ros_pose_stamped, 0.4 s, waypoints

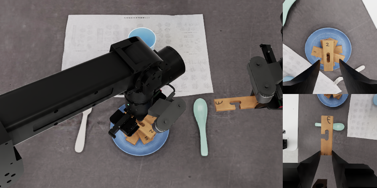R 260 -267 157, -3 19 -98, 100 9 -1, 27. L 252 -12 76, 0 1 -100, -75 66 0, 47. Camera -7 -15 712, 45 -1 -89, -1 -100 1
right_pose: {position: {x: 0.2602, y: -0.2671, z: 0.1569}, orientation: {x: -0.671, y: -0.735, z: -0.060, w: 0.074}}
right_gripper: {position: 0.0270}
left_pose: {position: {x: 0.2516, y: -0.0120, z: 0.0761}, orientation: {x: -0.410, y: 0.912, z: 0.004, w: 0.004}}
left_gripper: {position: 0.0468}

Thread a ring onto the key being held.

right_pose: {position: {x: 0.2594, y: -0.2639, z: 0.1585}, orientation: {x: -0.671, y: -0.735, z: -0.067, w: 0.078}}
right_gripper: {position: 0.0000}
left_pose: {position: {x: 0.2513, y: -0.0120, z: 0.0761}, orientation: {x: -0.410, y: 0.912, z: 0.005, w: 0.003}}
left_gripper: {position: 0.0462}
